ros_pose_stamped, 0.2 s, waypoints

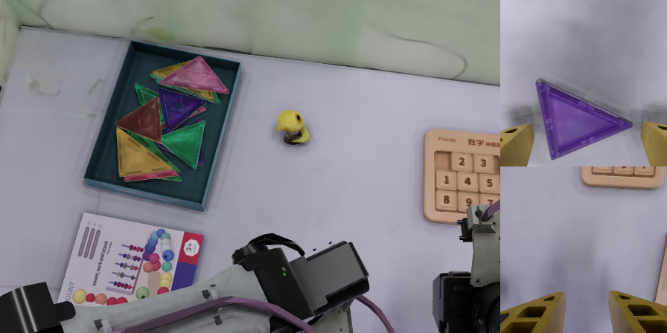R 191 -221 137, 34 2 -94, 10 -100 1, 30. L 148 -9 20, 1 0 -100, -98 -19 -1, 74. Camera 56 -2 817, 35 4 -94, 11 -99 0
right_pose: {position: {x: 0.1908, y: -0.2214, z: 0.1375}, orientation: {x: -0.984, y: -0.048, z: -0.172, w: 0.003}}
right_gripper: {position: 0.0296}
left_pose: {position: {x: 0.1479, y: -0.0092, z: 0.0200}, orientation: {x: -0.770, y: 0.638, z: -0.004, w: 0.001}}
left_gripper: {position: 0.0741}

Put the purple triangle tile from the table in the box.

right_pose: {position: {x: 0.1909, y: -0.2213, z: 0.1377}, orientation: {x: -0.984, y: -0.048, z: -0.172, w: 0.003}}
right_gripper: {position: 0.0304}
left_pose: {position: {x: 0.1478, y: -0.0081, z: 0.0135}, orientation: {x: -0.770, y: 0.638, z: 0.005, w: 0.004}}
left_gripper: {position: 0.0742}
